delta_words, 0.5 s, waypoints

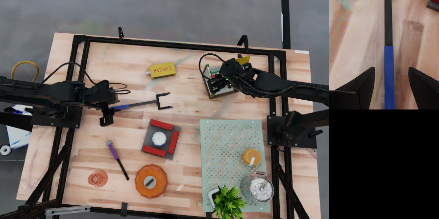R 235 885 378, -27 77 58, -90 0 -43, 34. L -193 947 260, 53 84 8, 17 -1 -99, 36. Camera 1005, 1 97 25, 100 -1 0

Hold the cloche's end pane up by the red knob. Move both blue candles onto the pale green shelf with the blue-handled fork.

R right 0 close 1 L right 6 down 14 away 2 tipaway 0 close 1
